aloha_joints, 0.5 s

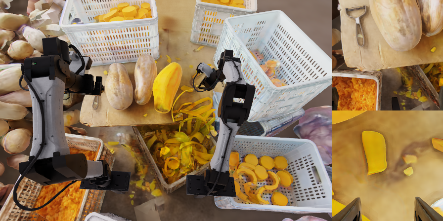R joints -7 133 114 -57 -29 -64, 511 -211 445, 26 46 -85, 87 -49 0, 53. L joints 13 78 97 -84 7 12, 276 274 672, 44 -2 -90, -1 -100 1, 98. Camera -126 -32 1214, 51 1 -86, 5 -100 1
[0.233, 1.357, 1.701, -1.468, 0.124, 0.215, 1.00, -0.124, 2.327, 1.994, -1.003, -0.513, -1.123, 0.54]

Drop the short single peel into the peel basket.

[0.233, 1.357, 1.701, -1.468, 0.124, 0.215, 1.00, -0.125, 2.333, 1.995, -1.016, -0.540, -1.138, 0.53]
